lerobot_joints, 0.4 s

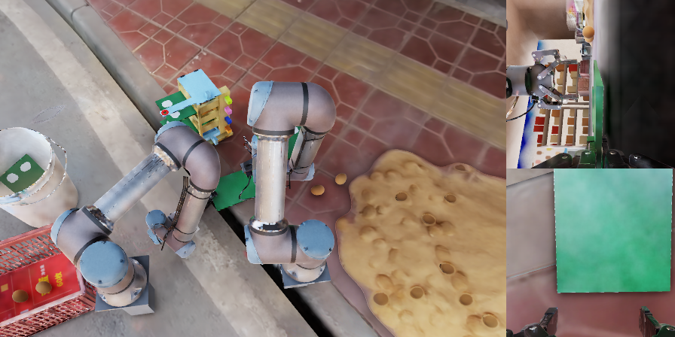R joints 83 -50 136 -178 -96 71, 424 -241 183, 4 -11 -99, 97 23 1, 86. L joints 41 -6 125 -122 -258 90, 394 -25 130, 50 -86 7, 3 -7 -100, 7. Camera -335 -2 1546, 51 -13 -85, -14 -99 6
{"right_j1.pos": 83.5, "right_j2.pos": -50.2, "right_j3.pos": 135.8, "right_j4.pos": -178.4, "right_j5.pos": -95.7, "right_j6.pos": 71.0, "right_grip.pos": 98, "left_j1.pos": 41.3, "left_j2.pos": -6.4, "left_j3.pos": 124.7, "left_j4.pos": -122.2, "left_j5.pos": -258.5, "left_j6.pos": 89.7, "left_grip.pos": 8}

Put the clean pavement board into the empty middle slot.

{"right_j1.pos": 83.5, "right_j2.pos": -50.2, "right_j3.pos": 135.8, "right_j4.pos": -178.4, "right_j5.pos": -95.7, "right_j6.pos": 71.0, "right_grip.pos": 98, "left_j1.pos": 41.5, "left_j2.pos": -8.1, "left_j3.pos": 126.4, "left_j4.pos": -122.3, "left_j5.pos": -258.3, "left_j6.pos": 89.7, "left_grip.pos": 0}
